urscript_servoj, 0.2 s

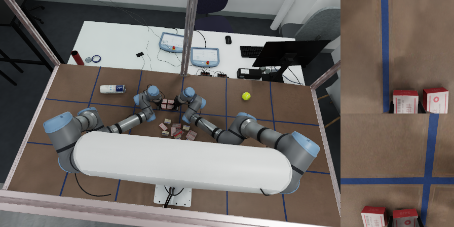R joints 39 -22 30 -38 121 162, 636 55 22, 3 37 -93, -100 1 -3, 39. L joints -44 -136 -63 -121 -117 -152, 634 164 20, 12 -14 -98, 99 -1 12, 38. Camera -162 29 1573, 43 3 -90, 9 -100 1
servoj([0.6826, -0.3764, 0.5210, -0.6549, 2.1086, 2.8315]) # right
rq_move(143) # right
servoj([-0.7647, -2.3673, -1.0918, -2.1131, -2.0497, -2.6497]) # left
rq_move(144) # left

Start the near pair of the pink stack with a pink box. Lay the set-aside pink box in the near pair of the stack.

servoj([0.6787, -0.3740, 0.5157, -0.6508, 2.1051, 2.8338]) # right
rq_move(99) # right
servoj([-0.7612, -2.3708, -1.0888, -2.1138, -2.0470, -2.6523]) # left
rq_move(101) # left
